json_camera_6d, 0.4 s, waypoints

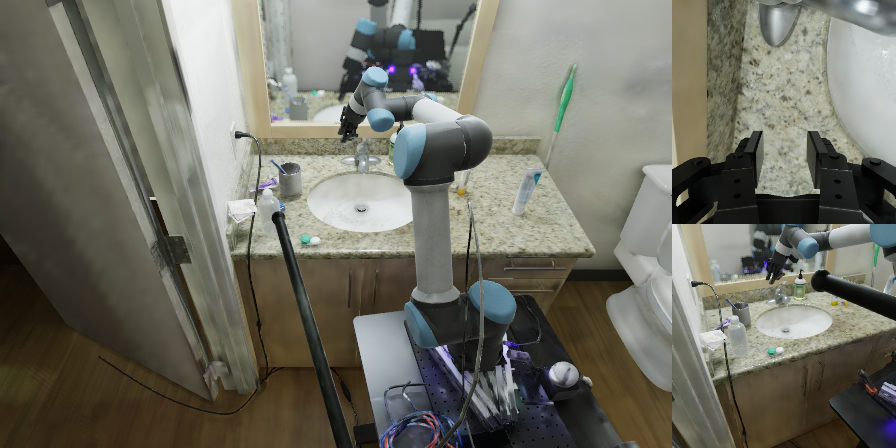R 25 -323 1564, -35 45 82, 21 89 -40, 30. Camera 1015, 1 -73 -69
{"arm": {"position": [0.025, -0.323, 1.564], "rotation": [0.915, -0.032, 0.402, 0.207, 0.892, -0.401], "gripper": 0.030}}

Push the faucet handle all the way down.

{"arm": {"position": [0.111, -0.359, 1.576], "rotation": [0.955, -0.204, 0.217, 0.265, 0.915, -0.305], "gripper": 0.030}}
